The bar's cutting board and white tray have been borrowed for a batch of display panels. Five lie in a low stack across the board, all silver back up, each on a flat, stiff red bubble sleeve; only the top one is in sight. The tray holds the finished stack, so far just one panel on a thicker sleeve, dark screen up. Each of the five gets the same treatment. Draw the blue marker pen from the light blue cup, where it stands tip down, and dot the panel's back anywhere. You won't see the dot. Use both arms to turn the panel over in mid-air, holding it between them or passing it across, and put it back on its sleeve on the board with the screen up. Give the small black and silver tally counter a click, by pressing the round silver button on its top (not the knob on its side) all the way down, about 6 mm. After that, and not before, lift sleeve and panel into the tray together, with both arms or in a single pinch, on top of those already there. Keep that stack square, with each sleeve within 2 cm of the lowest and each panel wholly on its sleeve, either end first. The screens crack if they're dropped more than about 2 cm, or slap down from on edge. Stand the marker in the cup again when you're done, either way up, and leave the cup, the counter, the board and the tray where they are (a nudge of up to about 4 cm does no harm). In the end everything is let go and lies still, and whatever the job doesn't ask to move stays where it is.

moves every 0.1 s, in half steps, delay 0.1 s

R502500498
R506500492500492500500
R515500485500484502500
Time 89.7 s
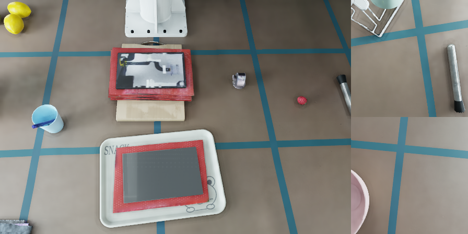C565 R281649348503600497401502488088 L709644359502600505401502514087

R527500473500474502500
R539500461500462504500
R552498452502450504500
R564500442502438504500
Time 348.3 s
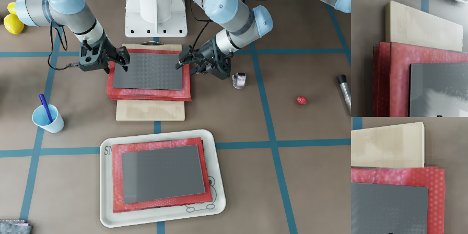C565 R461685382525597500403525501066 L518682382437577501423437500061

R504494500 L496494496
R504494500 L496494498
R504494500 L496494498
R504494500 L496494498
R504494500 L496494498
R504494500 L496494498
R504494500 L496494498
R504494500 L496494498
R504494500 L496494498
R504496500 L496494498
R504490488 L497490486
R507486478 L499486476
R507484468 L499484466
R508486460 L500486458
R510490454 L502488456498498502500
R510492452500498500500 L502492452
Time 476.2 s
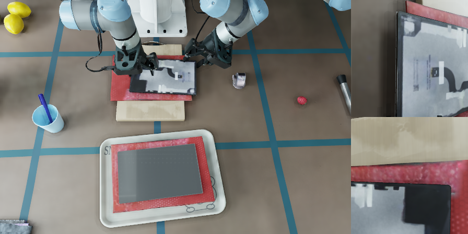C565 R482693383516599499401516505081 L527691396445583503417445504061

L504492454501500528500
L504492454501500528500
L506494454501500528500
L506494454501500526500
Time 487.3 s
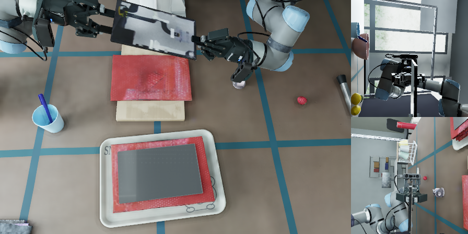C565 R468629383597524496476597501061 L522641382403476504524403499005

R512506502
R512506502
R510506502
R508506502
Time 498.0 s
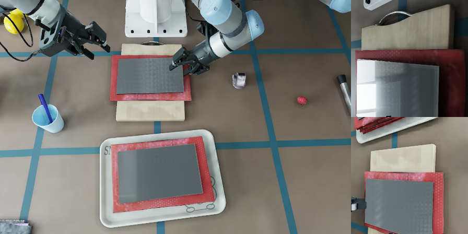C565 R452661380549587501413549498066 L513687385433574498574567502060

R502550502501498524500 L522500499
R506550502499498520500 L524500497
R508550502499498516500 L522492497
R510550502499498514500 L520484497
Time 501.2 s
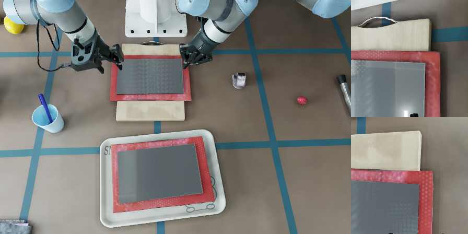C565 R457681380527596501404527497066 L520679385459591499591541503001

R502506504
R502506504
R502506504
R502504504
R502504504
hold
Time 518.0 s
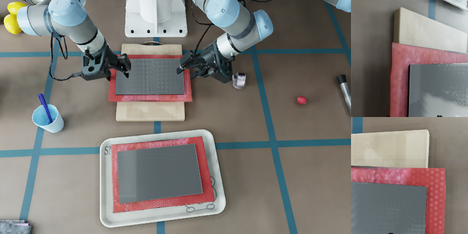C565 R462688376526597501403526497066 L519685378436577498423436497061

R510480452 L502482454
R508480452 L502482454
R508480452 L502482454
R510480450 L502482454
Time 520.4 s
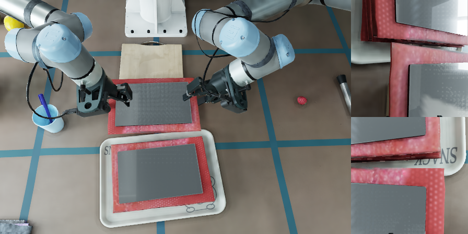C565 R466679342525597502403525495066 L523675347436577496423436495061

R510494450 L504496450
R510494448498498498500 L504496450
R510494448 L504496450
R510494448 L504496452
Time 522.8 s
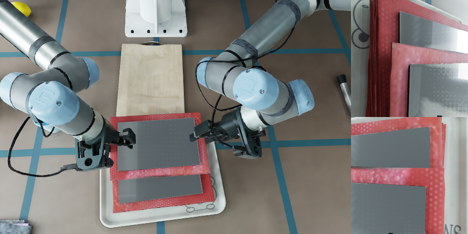C565 R470679307525597503404526492066 L527676313436577494424436493061

R510494450500496498500 L506496450
R510494450 L506496450
R510494448 L504496450
R510494448 L506496450500498500500
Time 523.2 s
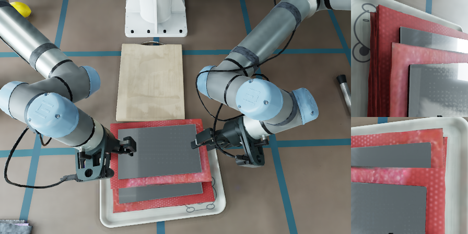C565 R471679302526597503404526491066 L528676308436577494424436492061

R510492448 L506494450
R510492448 L506494452
R510492448 L506494452
R510494450 L506496452
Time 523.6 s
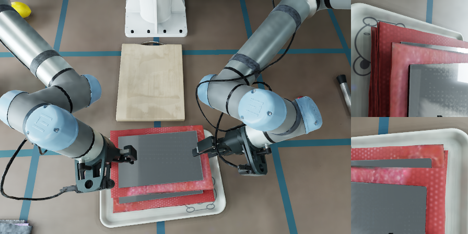C565 R472679296526597503404526491066 L529675302436577494424436492061

R510496450 L506498450
R509506460 L504508460
R509516468 L503518470
R507518480 L501520480
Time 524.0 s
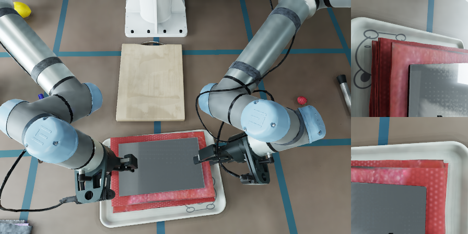C565 R472680291526597503404526491066 L529676297436577494424436491061

R506518488 L500520488
R504512492 L500514492
R504508496 L500510496
R500504498 L502506500
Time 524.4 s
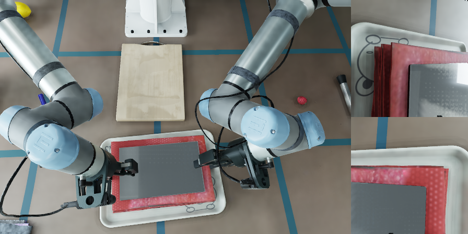C565 R472682289526597503404526491066 L530679296436577494424436492061

R498502500 L506504500
R492500500 L512502500
R488500500 L516502503
R486490499 L518492503
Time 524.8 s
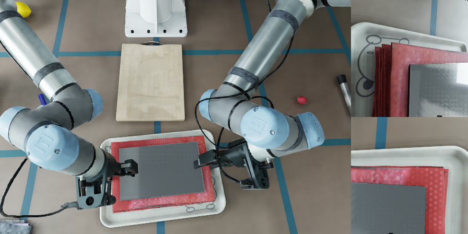C565 R472682289526596503404526491066 L530679296436577494424436492061

R484482497 L518484501
R484472495 L518472501
R486462495 L518464499
R488458498 L516460501
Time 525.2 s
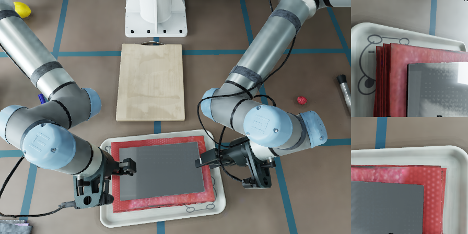C565 R471680289526596503404527490066 L531677296436577494424436492060

R490454500 L514456501
R490452500 L512454502
R492452502 L512452504
R492450502 L510452504
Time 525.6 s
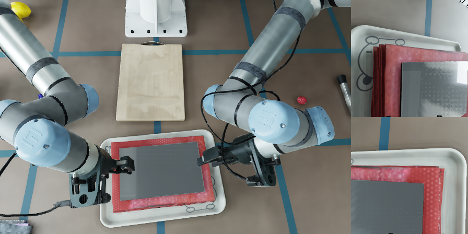C565 R470675289526596503404527490066 L532671296436577494424436492060

R492452504 L510454504
R492452504 L510454504
R492452504 L510454506
R492450504 L510452506
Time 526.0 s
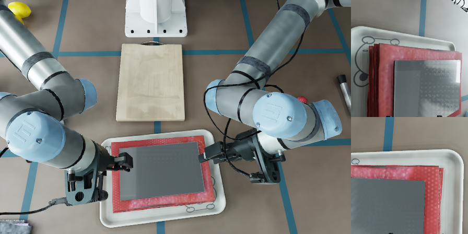C565 R470669290526596503404527490066 L532666297436577494424436492060

R494452504 L510454506
R494464502 L510466504
R494476500 L510476502
R494486500 L508486500
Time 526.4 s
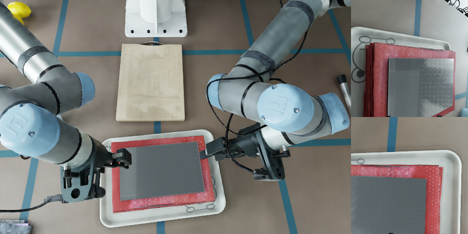C565 R470665291526596503404527490066 L532661298436577494424436492060

R494492498 L508494498
R494496498 L508496498
R496498498 L508498498
R496498498 L508500498
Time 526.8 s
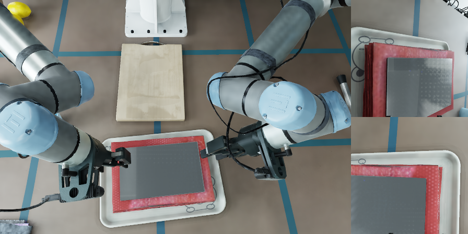C565 R469664291526596503404526490066 L532660298436577494424436492060

L506500498
hold
hold
hold
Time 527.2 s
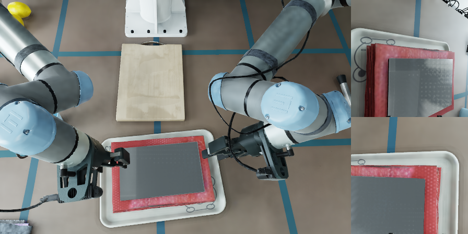C565 R469663290526596503404526490066 L533660298436577494424436492060

hold
hold
hold
hold
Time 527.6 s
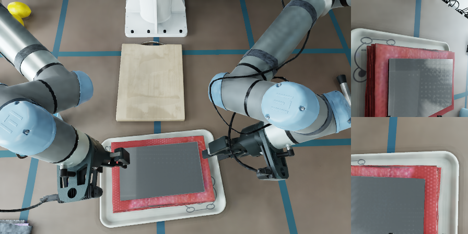C565 R469663290526596503404526490066 L533660298436577494424436492060

hold
hold
hold
hold
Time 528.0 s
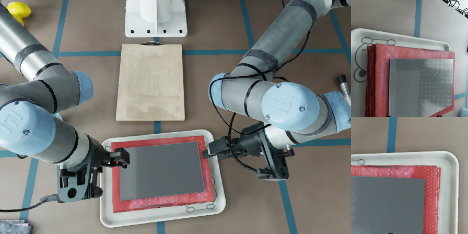C565 R469663290526596503404526491066 L533660298436577494424436492060

hold
hold
hold
hold
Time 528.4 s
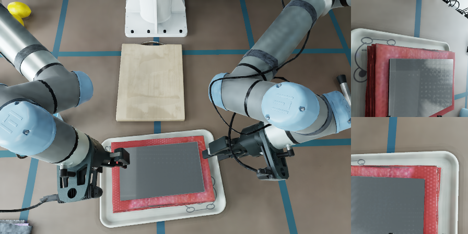C565 R469663290526596503404526490066 L533660298436577494424436492060

done
